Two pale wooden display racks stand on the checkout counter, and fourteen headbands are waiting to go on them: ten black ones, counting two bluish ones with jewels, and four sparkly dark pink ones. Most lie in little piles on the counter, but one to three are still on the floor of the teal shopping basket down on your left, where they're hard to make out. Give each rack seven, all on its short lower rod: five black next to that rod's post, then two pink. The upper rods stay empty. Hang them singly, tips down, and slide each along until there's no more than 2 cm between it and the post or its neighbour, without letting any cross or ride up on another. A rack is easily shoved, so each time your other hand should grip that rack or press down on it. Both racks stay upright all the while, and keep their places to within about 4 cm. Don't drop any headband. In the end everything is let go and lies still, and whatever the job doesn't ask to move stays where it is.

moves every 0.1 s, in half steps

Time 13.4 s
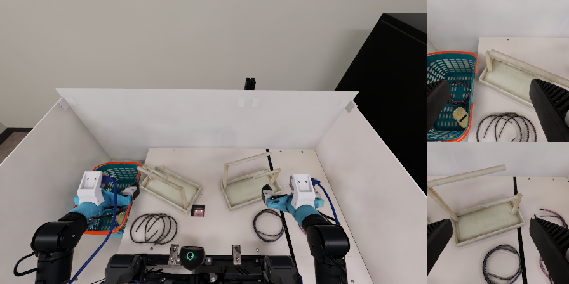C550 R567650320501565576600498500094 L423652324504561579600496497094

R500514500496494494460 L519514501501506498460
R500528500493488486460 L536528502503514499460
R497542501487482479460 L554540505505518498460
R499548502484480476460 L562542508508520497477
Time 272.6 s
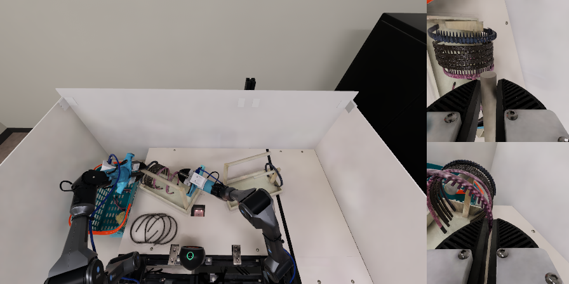C550 R462704368414515549543470585004 L428677355531571563531430564017

hold
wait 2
R485500505499504497498
R472500510497508492498
R463506517497508492498
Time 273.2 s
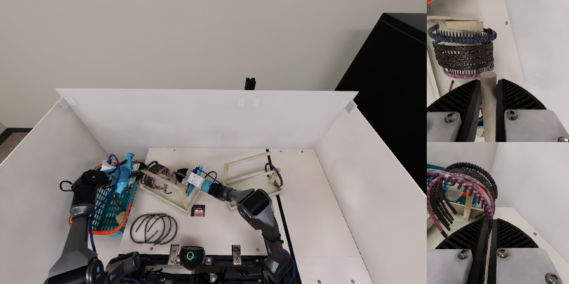C550 R458703368414515549543469585004 L428677355531571563531430564017

R465512522496508494498
R478514521497506497498
R484518519497506497498
R487518516497504497498
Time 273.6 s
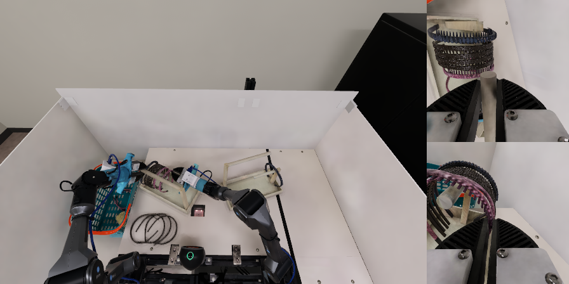C550 R453704370415516550544469584004 L428677355531571563531430564017

R489516515
R490514513
R490512513
R491512511
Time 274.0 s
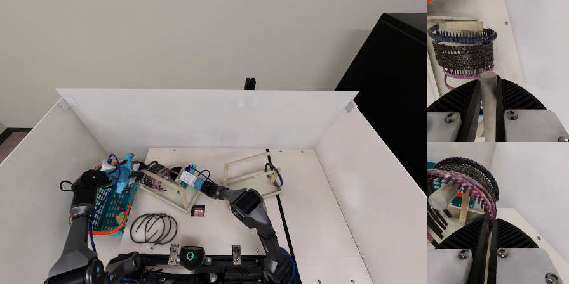C550 R451706372415517550544469584004 L428677355531571563531430564017

R491510511
R491508511
R495508511
R499506508
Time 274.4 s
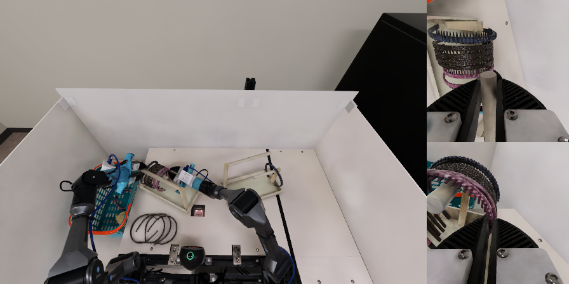C550 R449706372415517550544468584004 L428677355531571563531430564017

R504506506496504498514
R504506506496504498513
R504506506496504498508
R505506504
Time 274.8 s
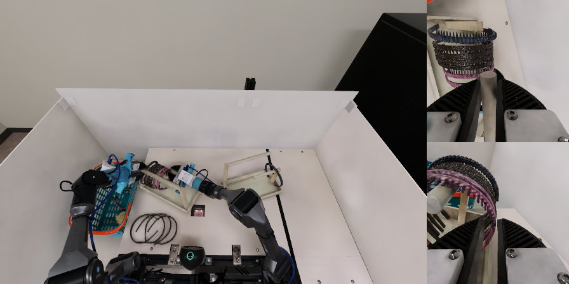C550 R449707373416517551544469584015 L428677355531571563531430564017

R503506503
R503504503
hold
hold
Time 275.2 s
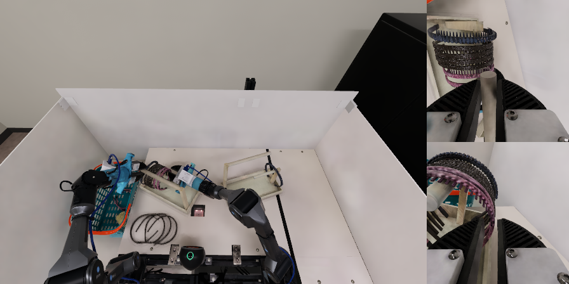C550 R449707373416518552545469584015 L428677355531571563531430564017

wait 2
R516500492 L500500500500500500522
R534500481 L500500500500500500522
R547500474 L500500500500500500516
R554492474
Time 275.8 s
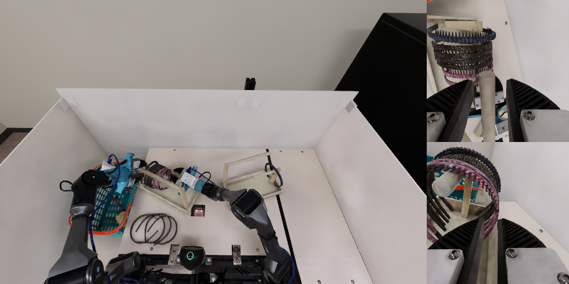C550 R454709370417520551545471584015 L428677355531571563530430564037

R563478489507504499525 L492492484
R572466499510506496525 L485480468
R574452509512512487514 L485474457499500502482
R572442514513514479500 L491476453496500500482
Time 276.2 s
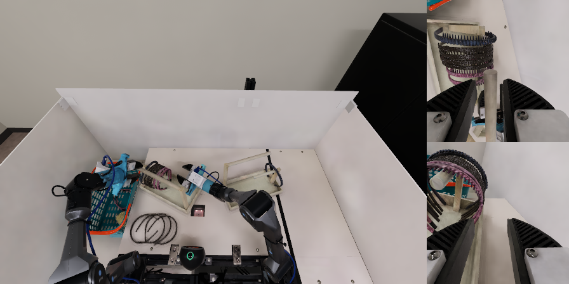C550 R465703370420521556548466581039 L425673352529570565529429564025

R558454511509514478500 L495484459494500500490
R559456509507516473500 L499504454489492495500
R564456507505518467500 L500520446485484494500
R556464506503514471500 L503528451484484496500
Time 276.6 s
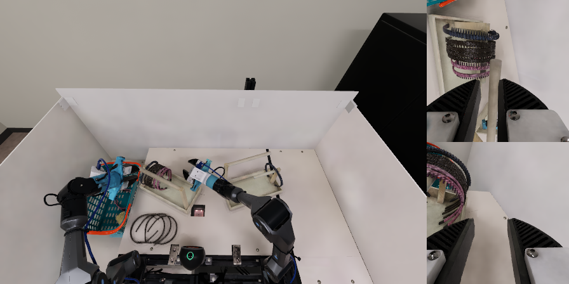C550 R473693372429529564548454575039 L424670346526571566523429567020

R557460504504514469500 L502542447479480494500
R559454503505514467500 L504550443473476491500
R549456503505512472500 L504546452477480493500
R548446500507512473500 L507550451475480492500
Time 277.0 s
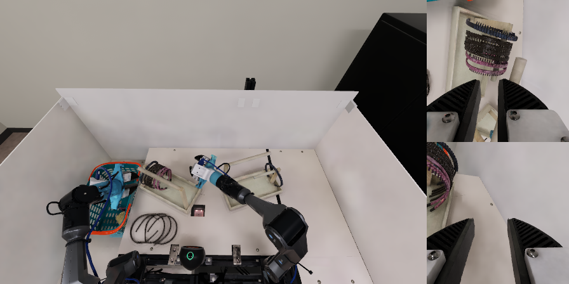C550 R482686372440539569545445570039 L424675339521575562509435575020

R553442498506512470500 L508556449473478491500
R543452494504508474500 L507550455475482492500
R544448492502506473500 L507552455475480492500
R549442492501506470500 L508558454473478491500
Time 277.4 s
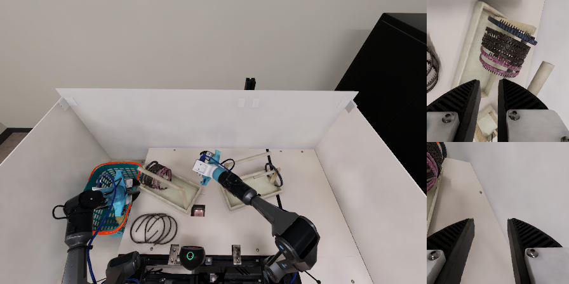C550 R490677372450546573540437567039 L426681334518580557497443582020

R542452491502506475500 L507552457475480492500
R547448491501506472500 L506552459475480492500
R555448492499506470500 L507552457474480494500
R557450493500504468500 L507552457476480495500
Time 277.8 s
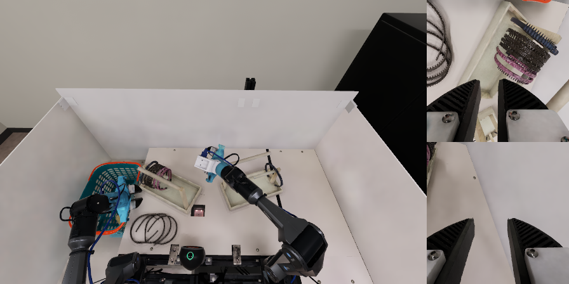C550 R497669371460554574531432566039 L427687329516585550483453586020

R566450492500504468500 L506552455474478494500
R573454491498504467500 L506554455475478492500
R576458494498506469500 L507552457476478495500
R582464495498504467500 L508554454474478494500
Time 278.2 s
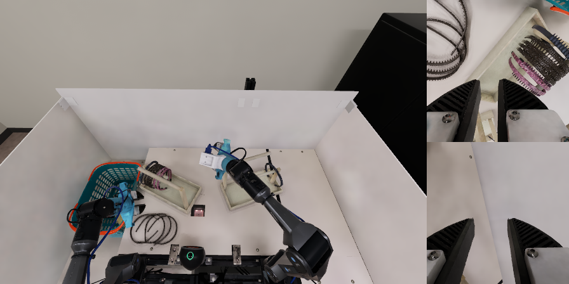C550 R507661369471561574520428566039 L429693324515589543469463588020

R587468494497504466500 L506554453474476494500
R587474494496504468500 L505552457474478494500
R589482493494504467500 L501540466481486499500
R591488494494502467500 L497526475487496501500
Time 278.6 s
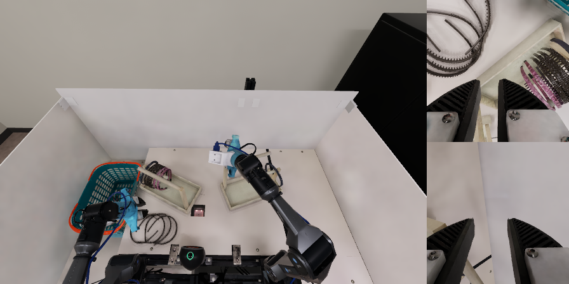C550 R519657369484567573507427568039 L430698320515592537458472586020

R591492494494502467500 L495518481490500503500
R593498495494502467500 L496516483492502503500
R594502493492502467500 L496516483492502503500
R595506495492502467500 L494516483492502503500
